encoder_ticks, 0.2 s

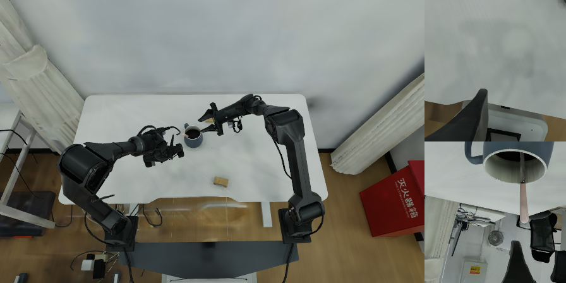R joints 17 140 -91 72 59 43, 403 13 184, -8 85 -53, -97 -19 -17, 45. L joints -33 94 -43 14 32 -62, 251 159 191, 19 -4 -98, 25 -96 8, 99. Camera -169 1 1101, 47 -3 -88, -4 -100 1
2240,3636,1007,2866,2723,2535,45,1669,3120,1562,2211,2417,1343,99

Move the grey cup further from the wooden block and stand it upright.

done
